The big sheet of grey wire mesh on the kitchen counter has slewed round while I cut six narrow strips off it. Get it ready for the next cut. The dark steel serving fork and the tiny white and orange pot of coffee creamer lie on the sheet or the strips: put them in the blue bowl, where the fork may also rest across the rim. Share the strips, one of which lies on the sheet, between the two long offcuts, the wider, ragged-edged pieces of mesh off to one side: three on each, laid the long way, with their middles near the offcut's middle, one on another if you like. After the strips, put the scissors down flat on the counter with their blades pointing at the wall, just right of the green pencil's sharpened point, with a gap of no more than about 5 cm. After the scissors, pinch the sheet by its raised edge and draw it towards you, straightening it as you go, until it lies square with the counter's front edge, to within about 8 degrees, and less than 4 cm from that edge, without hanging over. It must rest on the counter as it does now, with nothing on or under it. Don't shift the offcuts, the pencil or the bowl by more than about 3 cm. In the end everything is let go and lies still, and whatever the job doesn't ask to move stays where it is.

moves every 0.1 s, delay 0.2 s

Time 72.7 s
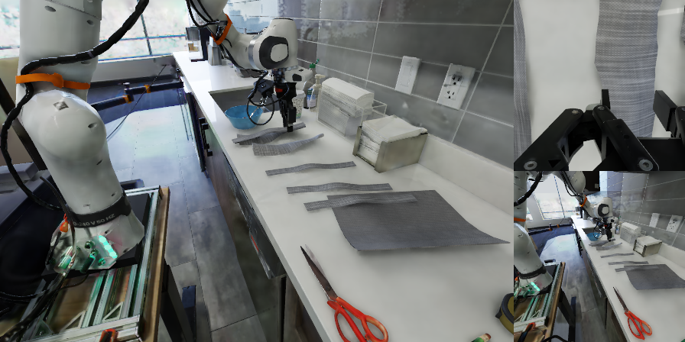C533 R525599458507600499482502598048e438479392

R522509435502502506500
R519511443502502506500
R513511459502501505500
R508511473502500504500
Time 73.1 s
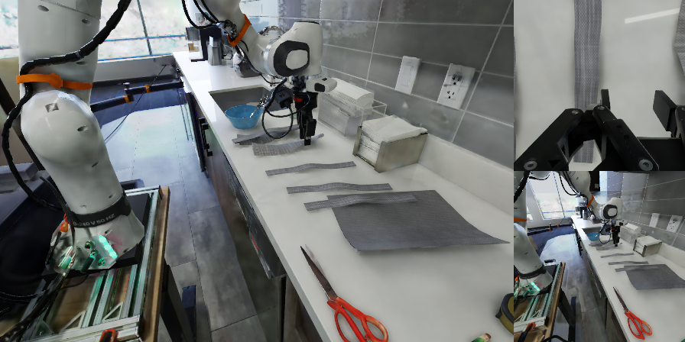C533 R537601435504600498487502599048e442478386

R502508489502499503500
R498506499503498503500
R496504504503498503500
R496503505503498502500
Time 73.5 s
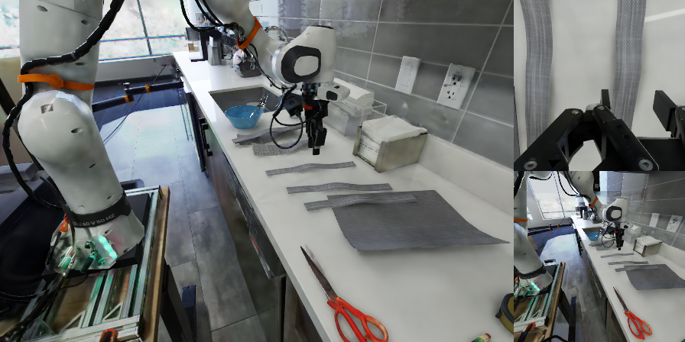C533 R541603424502600497490503599048e444479384

R497503504503498502500
R497503504503498502500
R497503503502498502500
R498502502
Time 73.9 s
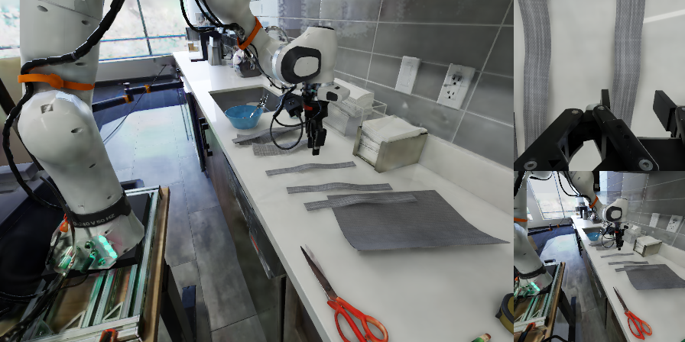C533 R540603425502600499489501599048e444479384

hold
hold
hold
hold
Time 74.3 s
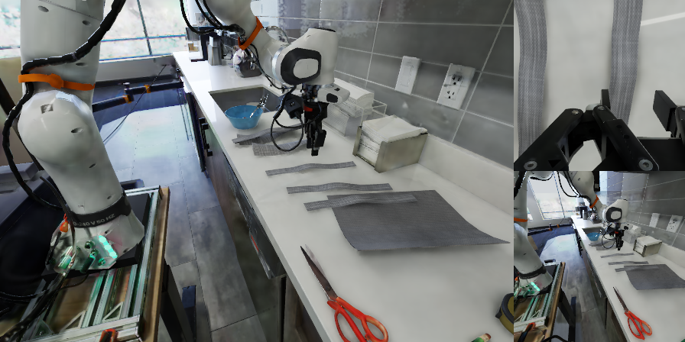C533 R540604426500600500487500599048e445479384

R501509500
R502518499
R502526499
R503530500
R505528502
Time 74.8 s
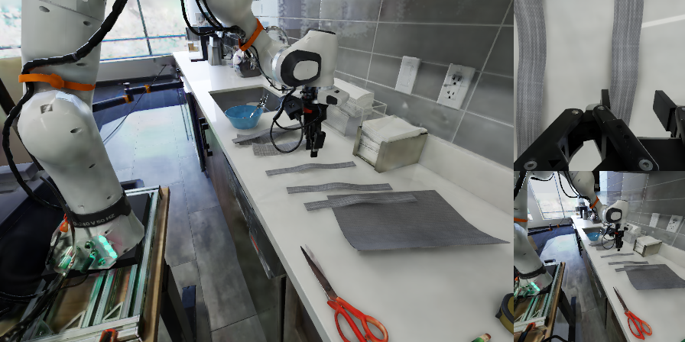C533 R539606425499600500487500599048e446480385

R506524502
R506518503
R507514503
R507510503501500497500
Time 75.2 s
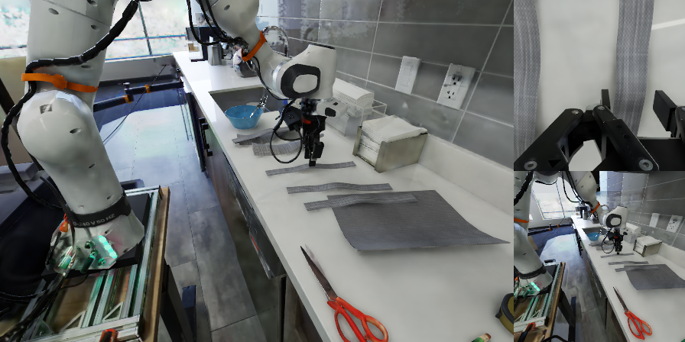C533 R538614425498600499487501599048e449483386

R507509503501500497500
R507507502
R507507502
R507505502
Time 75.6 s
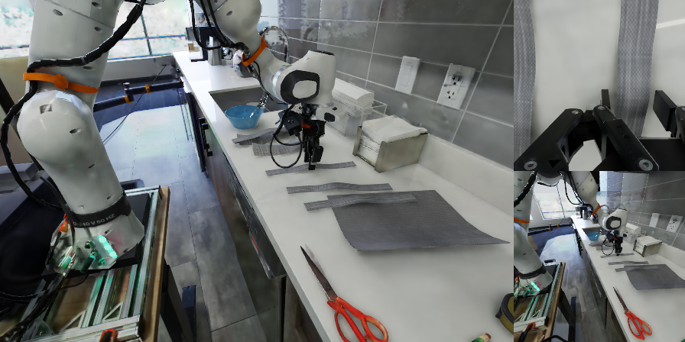C533 R538617425498600499487501599048e450484387

R506503503
R506502503
R506501503
R507501503
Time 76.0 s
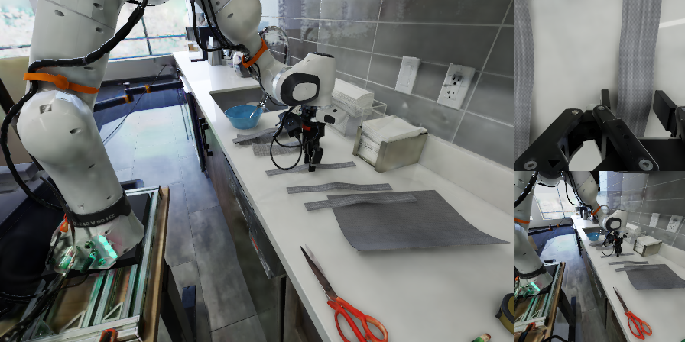C533 R538619425498600499487501599048e450485387

R507501503
R505501502
R503501501
hold
hold
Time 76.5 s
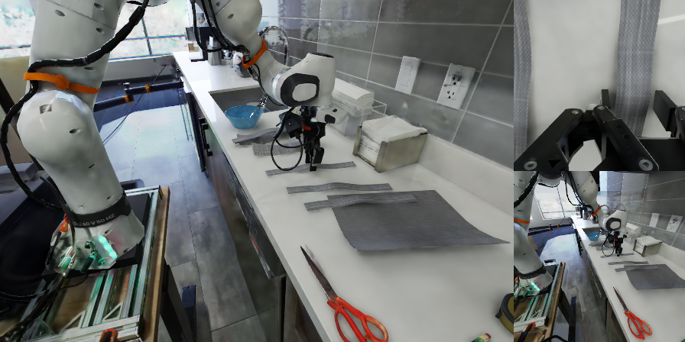C533 R540619425500600500487500599048e450485388

hold
R500500500500501500460
R500500500500501500460
R500500500500500500460
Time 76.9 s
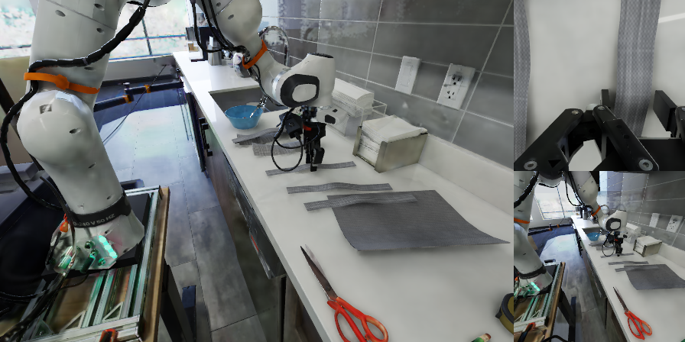C533 R540619425500600500487500599046e451485388

R500500500500500500465
R500500500500500500467
R500500500500500500467
R500500500500500500467
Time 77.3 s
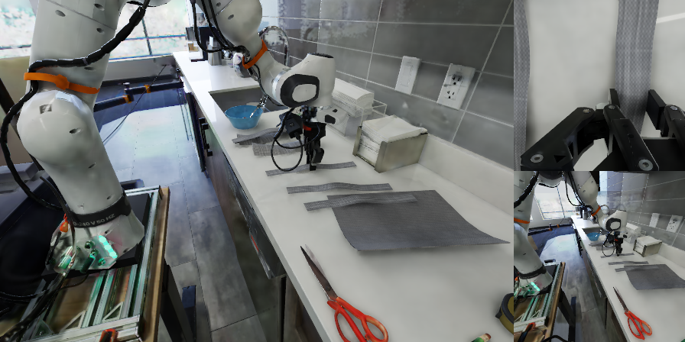C533 R540619425500600500488500599032e451485388

hold
R500487500
R500475500
R496461506
R491451511
R480453526499499500490
R472460540498499499490
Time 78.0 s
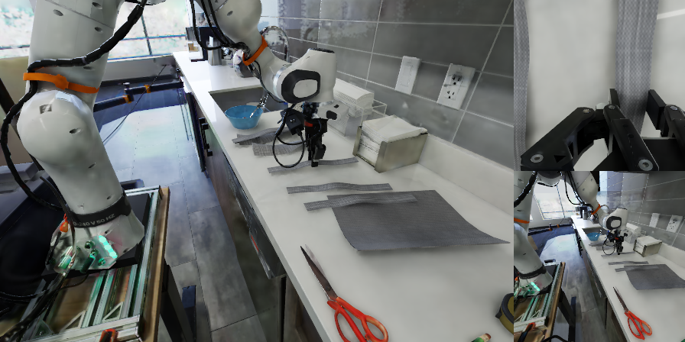C533 R541614427502600501487499599032e449484387

R462470556498499498490
R457477564497499497490
R459485558496499497490
R465490549496499497490
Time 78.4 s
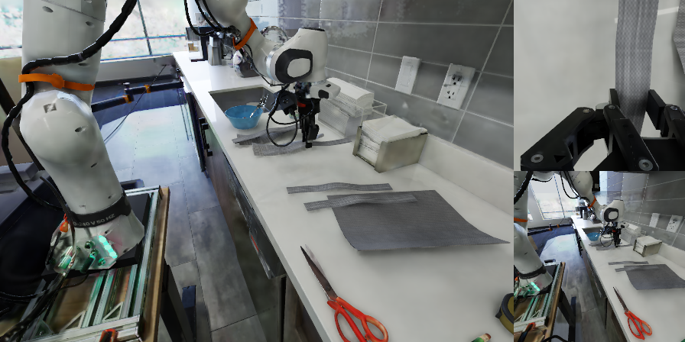C533 R538604438503600504485497599032e444480387

R476501533497500497490
R485509521497501497490
R494516510497501497490
R498521504497501498490
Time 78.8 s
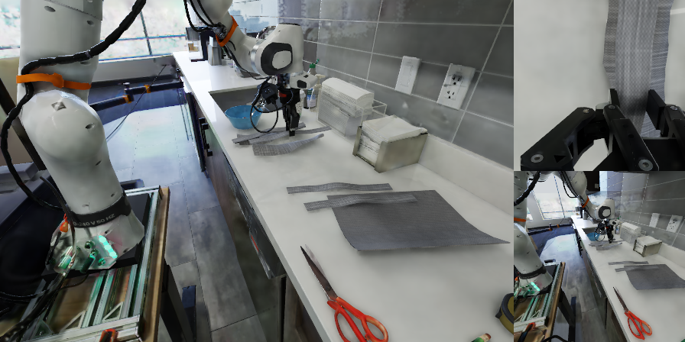C533 R525602459505600504482497598032e439480392

R500521500497502498490
R501518499497502498490
R501513499497502498490
R501509499498501498490
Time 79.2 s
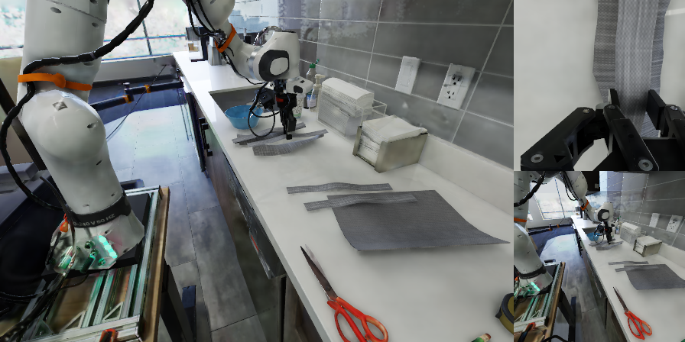C533 R524606461506600504482497598032e440481395

R501506499498501498490
R501505499498501498490
R500503499498501498490
R500502499498501498490
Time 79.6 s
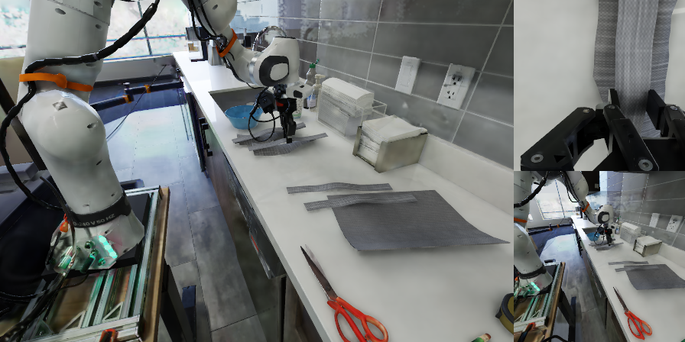C533 R524610461506600503482498598032e442483396

R500501499498501498490
R500500499498501498490
R500500499497501498490
hold
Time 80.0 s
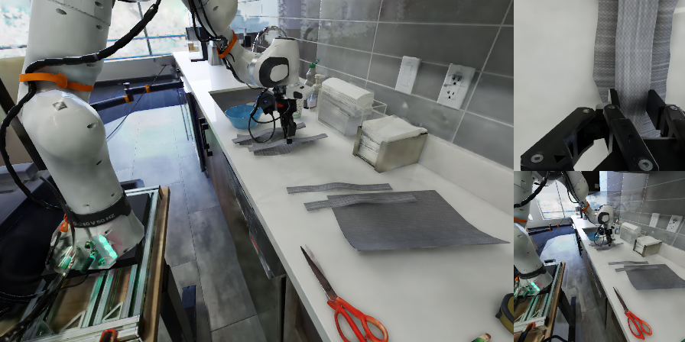C533 R524611461506600503482498598032e442483396

hold
hold
R501500497
R501500497500500500515
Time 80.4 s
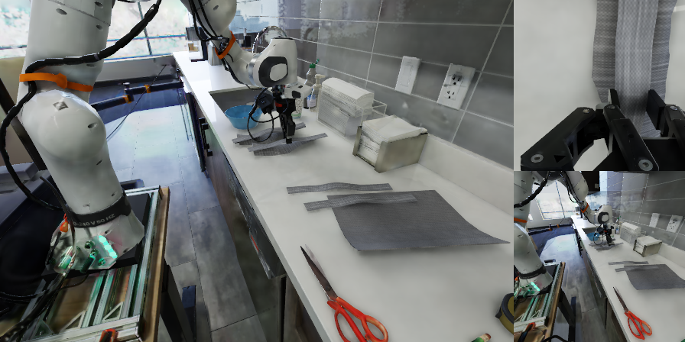C533 R524611462508600502483500598032e441483397

R500500498500500501515
R499500499500500501516
R499500500500500501509
R498488499
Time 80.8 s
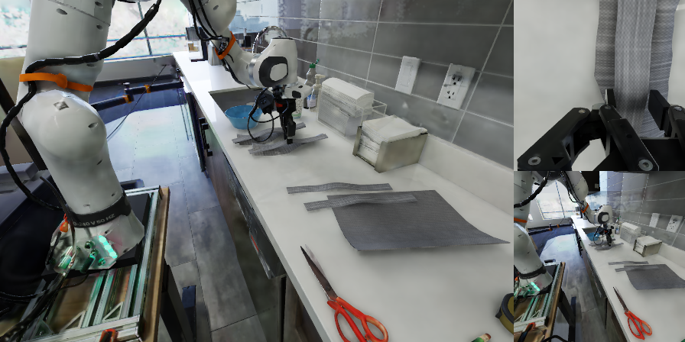C533 R524611461508600501483500599043e441483397

R497475498
R500464491
R502455482
R510461465500502502500
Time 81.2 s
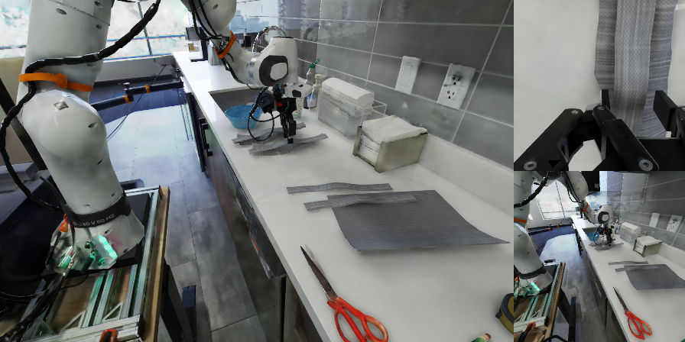C533 R524609461508600501483500599048e441482396

R516471450500503503500
R524484431500503504500
R529492419500504505500
R531497414501504505500
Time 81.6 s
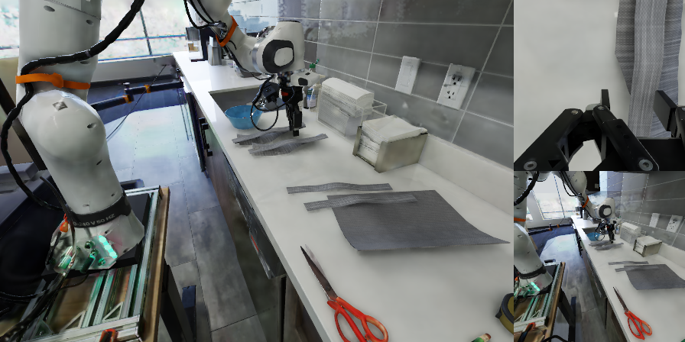C533 R530600452509600500487501599048e439479391

R530497415502504506500
R529500419503504506500
R529502422503504505500
R528507430503503505500
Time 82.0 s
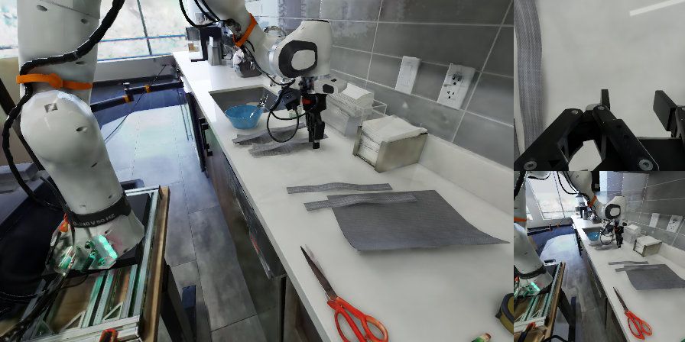C533 R543599425506600498494503600048e443478384

R528512437503503505500
R523513455503502504500
R519513470503501504500
R511508488503499503500
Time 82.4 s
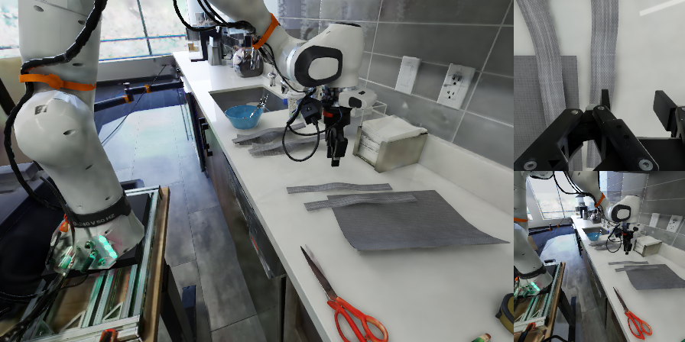C533 R551601401503600498500502600048e447479379

R506504500503498502500
R503500505503498502500
R502499506503498502500
R501498506503498502500
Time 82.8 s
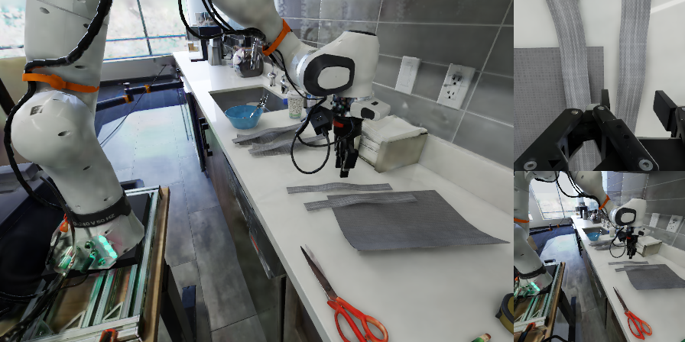C533 R555604394502600497502503600048e451481378

R501499506503498502500
R501499505503498502500
R501500503
hold
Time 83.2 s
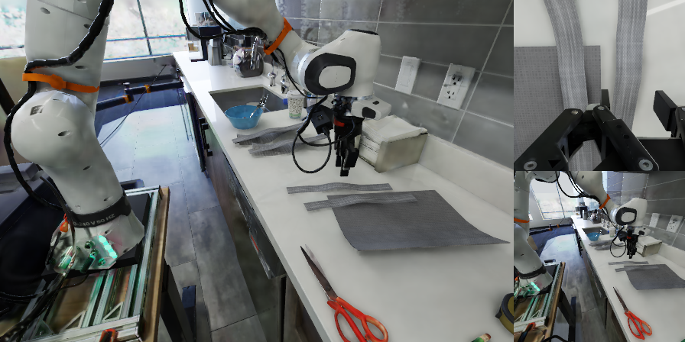C533 R555604395501600499501501600048e451482378

hold
hold
hold
hold
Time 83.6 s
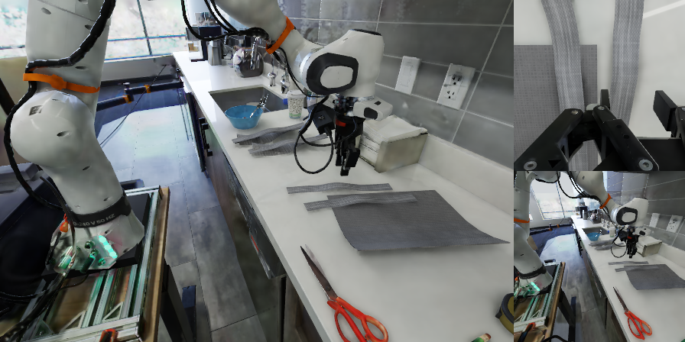C533 R555604396500600500500500600048e452482378

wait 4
R499509500
R500519502
R500527502
R501531501
R504529500
